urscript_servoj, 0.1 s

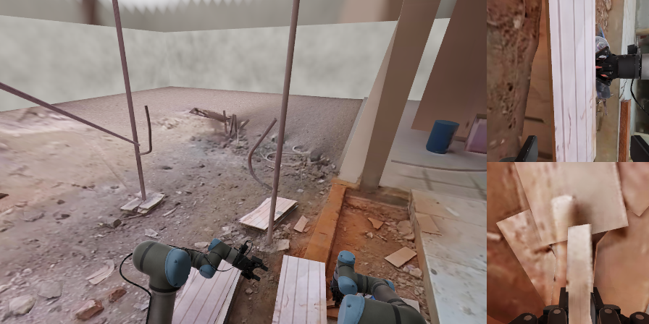R joints 94 -58 90 -121 -88 66, 646 -291 47, -1 0 -100, -88 -47 0, 22. L joints -92 -113 -111 -32 27 -15, 561 80 181, 10 -90 -42, 2 -42 91, 87. Camera -373 -163 1238, 86 33 -40, 36 -93 0
servoj([1.6410, -1.0162, 1.5642, -2.1172, -1.5432, 1.1481]) # right
rq_move(191) # right
servoj([-1.6126, -1.9796, -1.9358, -0.5550, 0.4676, -0.2621]) # left
rq_move(1) # left

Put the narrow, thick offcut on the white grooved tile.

servoj([1.6044, -1.0936, 1.5850, -2.0616, -1.5432, 1.1120]) # right
rq_move(254) # right
rq_move(0) # left
